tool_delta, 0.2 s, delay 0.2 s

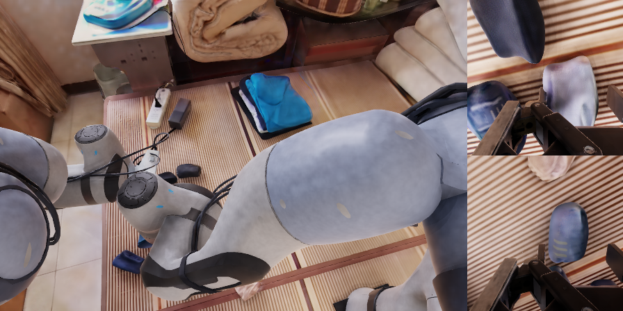R -155 708 183, 0 100 0, -25 0 -97, 69. L -321 778 357, 0 100 0, 4 0 -100, 69. Camera 794, 0 83 56, 100 0 0

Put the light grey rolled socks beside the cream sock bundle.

R500500500500500500501 L500500500499500500457
